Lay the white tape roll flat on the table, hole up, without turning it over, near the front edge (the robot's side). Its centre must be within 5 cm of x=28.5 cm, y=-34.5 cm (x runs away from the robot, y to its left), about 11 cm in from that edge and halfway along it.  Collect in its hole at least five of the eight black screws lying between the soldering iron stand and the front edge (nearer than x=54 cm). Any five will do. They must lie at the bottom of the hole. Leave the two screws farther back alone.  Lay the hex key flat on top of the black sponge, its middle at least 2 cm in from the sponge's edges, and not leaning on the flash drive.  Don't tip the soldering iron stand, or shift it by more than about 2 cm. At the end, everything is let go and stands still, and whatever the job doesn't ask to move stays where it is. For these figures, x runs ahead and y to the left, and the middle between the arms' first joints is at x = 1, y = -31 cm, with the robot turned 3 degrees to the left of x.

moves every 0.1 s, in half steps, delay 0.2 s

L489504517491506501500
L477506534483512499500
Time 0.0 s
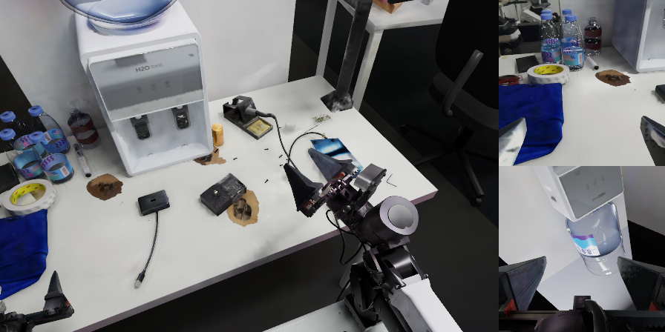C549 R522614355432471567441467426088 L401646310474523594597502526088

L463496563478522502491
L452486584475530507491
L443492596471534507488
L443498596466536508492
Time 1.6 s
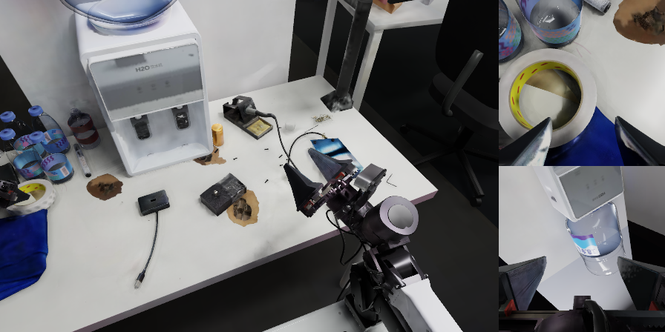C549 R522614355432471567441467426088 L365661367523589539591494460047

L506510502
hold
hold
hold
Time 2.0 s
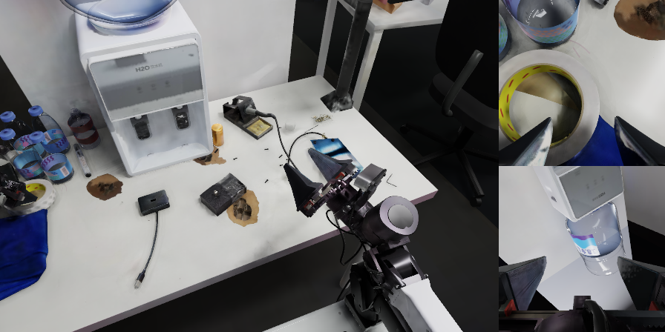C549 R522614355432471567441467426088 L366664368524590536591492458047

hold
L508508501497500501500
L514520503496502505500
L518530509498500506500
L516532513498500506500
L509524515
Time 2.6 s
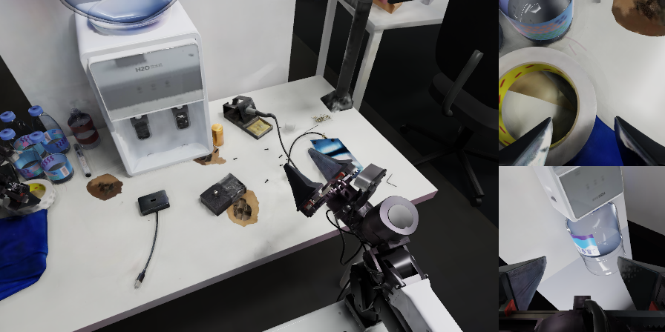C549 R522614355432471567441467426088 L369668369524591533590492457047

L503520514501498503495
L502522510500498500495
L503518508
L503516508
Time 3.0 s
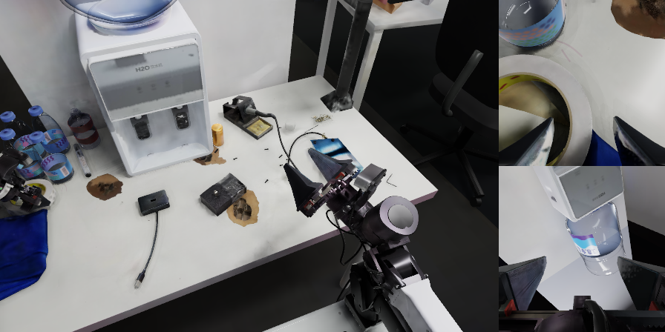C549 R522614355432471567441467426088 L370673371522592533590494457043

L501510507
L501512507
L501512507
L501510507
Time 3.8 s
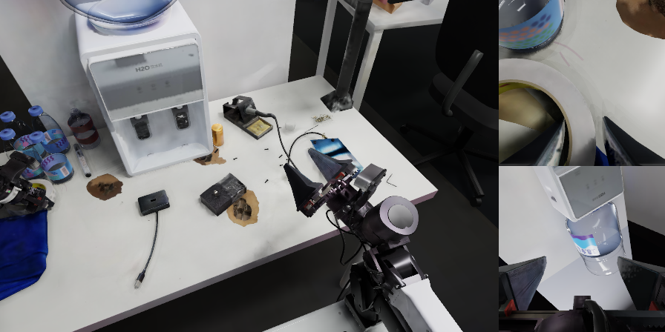C549 R522614355432471567441467426088 L371676372522592534590494457020

L502500501500500500481
L502500501500500500481
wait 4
L503482497
L502464494
L518434483
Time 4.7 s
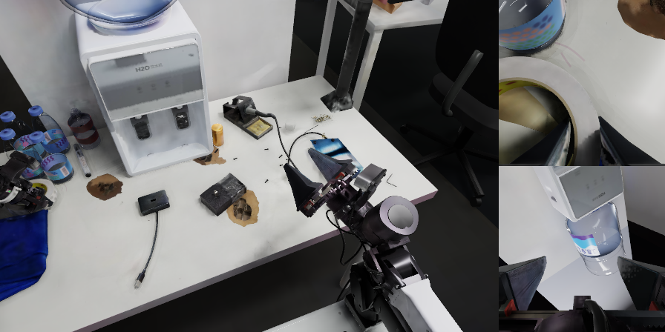C549 R522614355432471567441467426088 L371676372522592533590494457020

L528406479
L561412478
L588438471506498500490
L607470471506498500490
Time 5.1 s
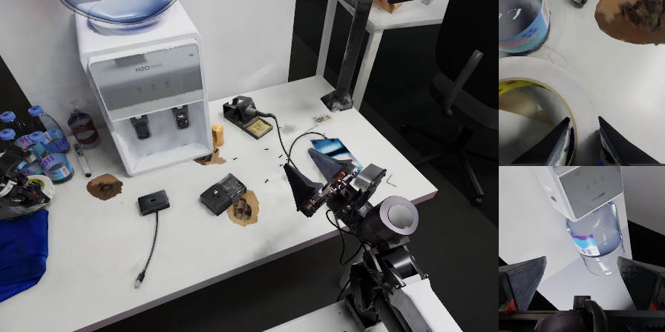C549 R522614355432471567441467426088 L377664368522592533590494457020

L611482479510498502490
L607486481512496503490
L605488481510494502490
L607486481511494500490
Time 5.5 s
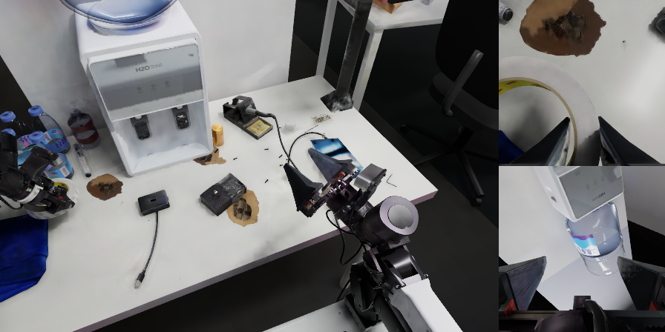C549 R522614355432471567441467426088 L403662359523592533590493456020

L609486482513494501490
L609488482513494501490
L608488484511494500490
L609488482511494500490
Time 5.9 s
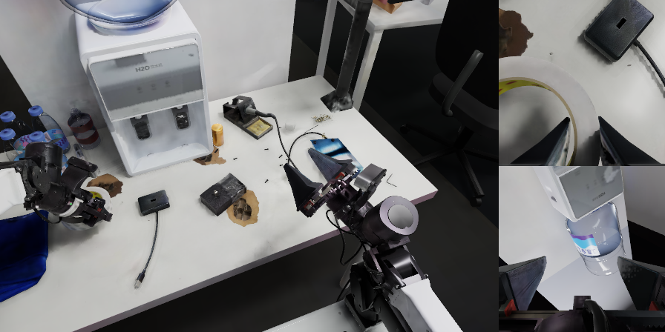C549 R522614355432471567441467426088 L425662353522591536590495457020

L609488482511494500490
L609488482511494500490
L609488482511492500490
L610490480511492500490
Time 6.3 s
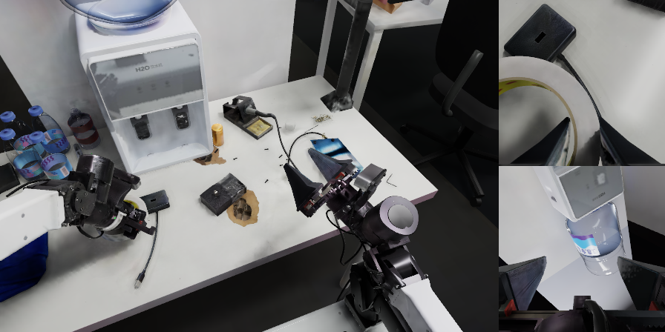C549 R522614355432471567441467426088 L447662346522590538590496456020

L611490483511492500490
L606494485510492498490
L601498485510492498490
L583516493509492499490
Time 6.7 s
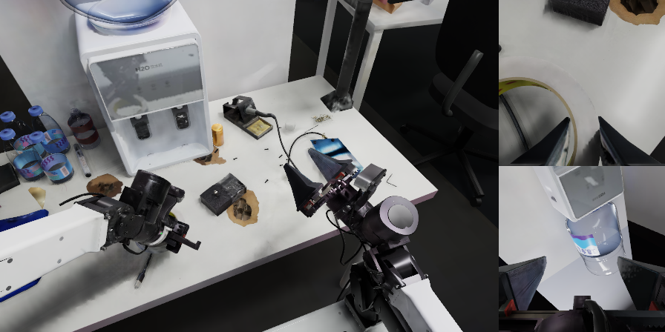C549 R522614355432471567441467426088 L469663339522589540590498457020

L567530500509492499490
L544540508509492499490
L529540508507494499490
L517532511507494499490
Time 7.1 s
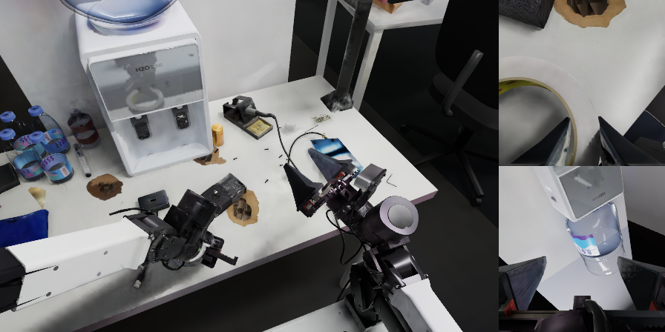C549 R522614355432471567441467426088 L481670336521589542591499457020

L512522513507496499490
L507506516509496499490
L502496516507496499490
L500492515507496499490
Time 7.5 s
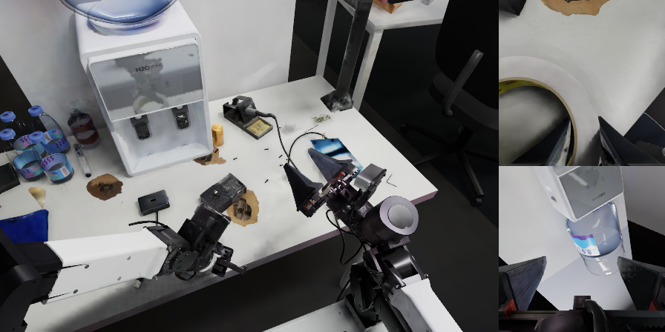C549 R522614355432471567441467426088 L483676336521588542591498458020

L499492513506496500490
L499492513506496500490
L499492513504496500490
L499494513
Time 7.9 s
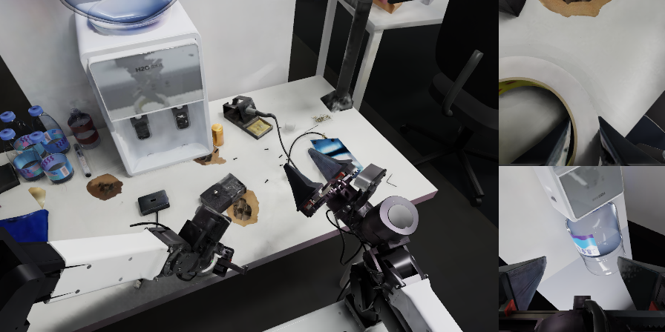C549 R522614355432471567441467426088 L483676336521588543591499459020

L500494511
L500492511
L500492511
L500492511
L500492511
L500492511
L500492511
L500492511
L500494511
L500496506
L500496506
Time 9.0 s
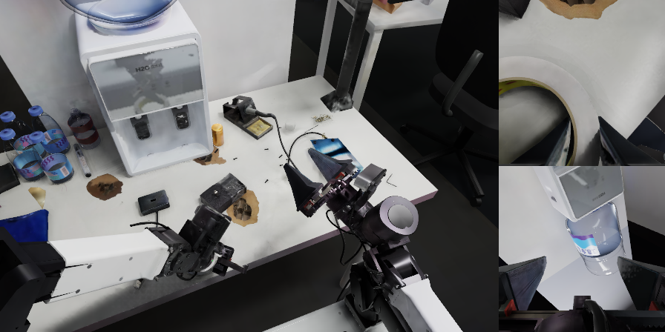C549 R522614355432471567441467426088 L483676337520588544592499460020

L500496504
L500498504
L500498504
L500498504
L500498504
L500498504
L498498504
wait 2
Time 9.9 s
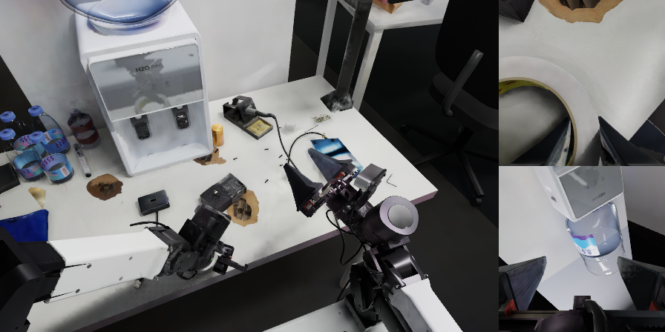C549 R522614355432471567441467426088 L483675337520587544592499460020

L500504500
L500510500
L500516500
L498520499
L498518499
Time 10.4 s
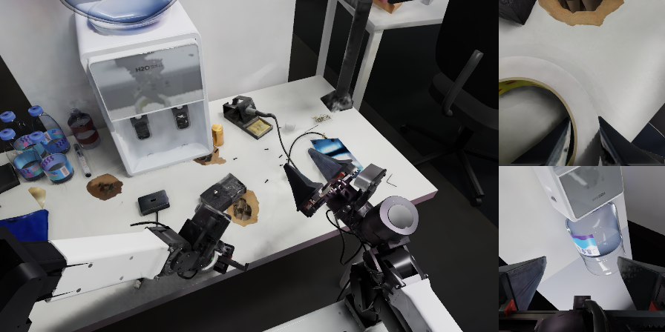C549 R522614355432471567441467426088 L483676338521587545592499460020

L498518499
L499518497502502501490
L498520495
L497518492
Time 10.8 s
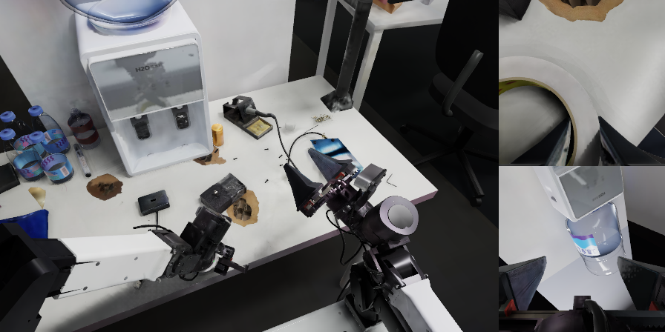C549 R522614355432471567441467426088 L483678339520586547592500461020

L500500500500500500490
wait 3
L499502497500500500521
L499502497500500500521
L500502500500500500517
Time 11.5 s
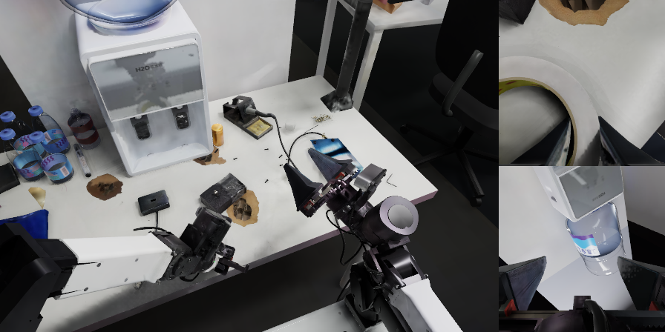C549 R522614355432471567441467426088 L483678339520585548592500461022

L500504496
L498506495
L498504495
L498506495
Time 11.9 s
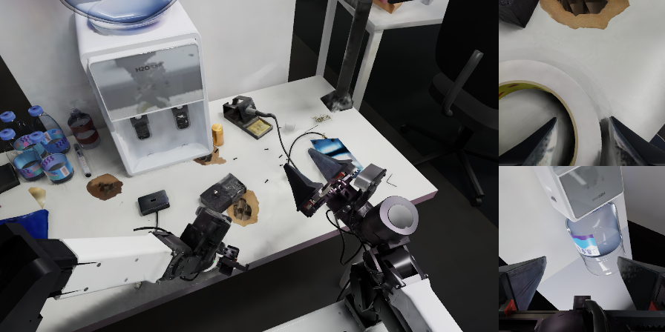C549 R522614355432471567441467426088 L484678339520585549592500461039

L498486490
L496466488
L485430479500502500500
L477406473503504497500
L444414457515508491500
L417438444524512488500
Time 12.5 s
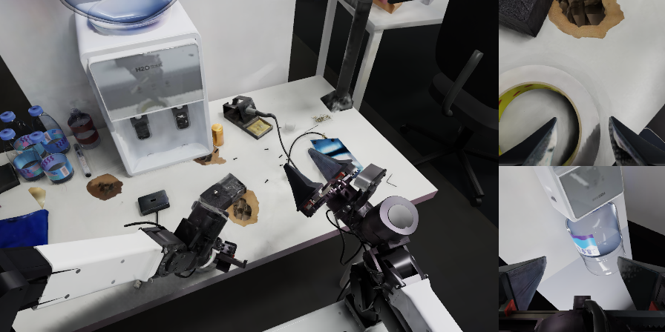C549 R522614355432471567441467426088 L480663337523582552592499461039

L401456442533514483500
L407454449539518479500
L408456451540520477500
L412458451541520480500
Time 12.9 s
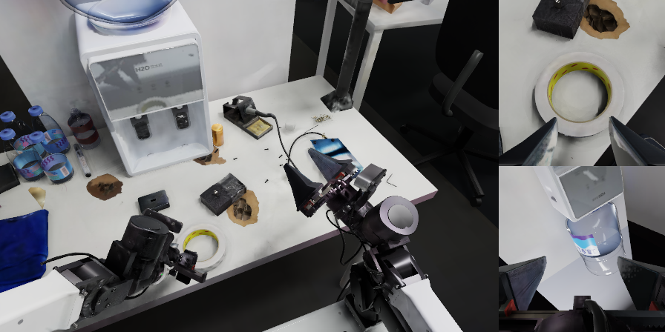C549 R522614355432471567441467426088 L462655327532569565590498457039

L425462452536520480500
L437468454533520483500
L451476460527520487500
L461482462522520489500
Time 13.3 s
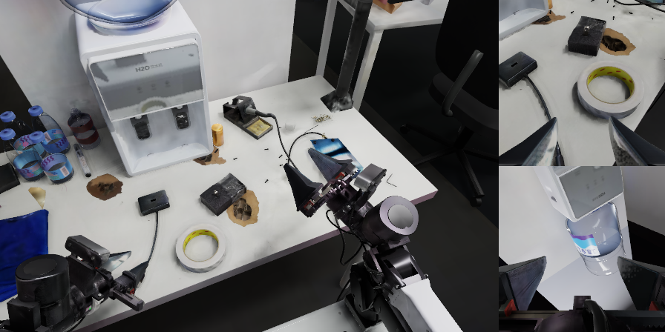C549 R522614355432471567441467426088 L444647320544546577587498452039

L474488468515518491500
L485492472509516493500
L499498482504512495500
L507502488502508496500
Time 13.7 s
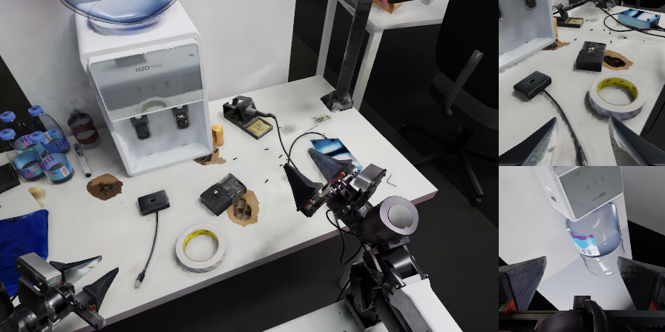C549 R522614355432471567441467426088 L435643315551533580584501446039

L510506491499506497500
L509504493499506497500
L509504495497506497500
L509504495497506497500
